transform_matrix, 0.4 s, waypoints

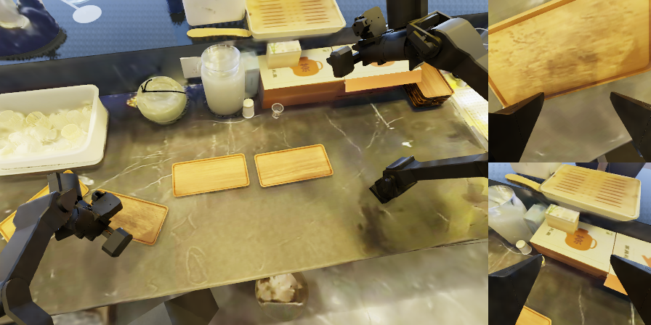R 349 -395 283, 75 -1 -66, 1 -100 3, 86. L 303 377 48, 0 0 -100, -88 -47 0, 85. Camera 23 105 732, 37 -21 -91, -51 -86 0
right matrix: 0.657 0.013 0.754 0.349 0.027 -1.000 -0.007 -0.395 0.754 0.025 -0.657 0.283; gripper: 0.086
left matrix: 0.469 -0.883 -0.001 0.303 -0.883 -0.469 -0.002 0.377 0.001 0.002 -1.000 0.048; gripper: 0.085

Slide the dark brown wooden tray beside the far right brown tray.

right matrix: 0.656 0.014 0.755 0.349 0.028 -1.000 -0.005 -0.395 0.754 0.025 -0.656 0.283
left matrix: 0.043 -0.999 -0.002 0.354 -0.999 -0.043 0.008 0.396 -0.008 0.002 -1.000 0.052; gripper: 0.086
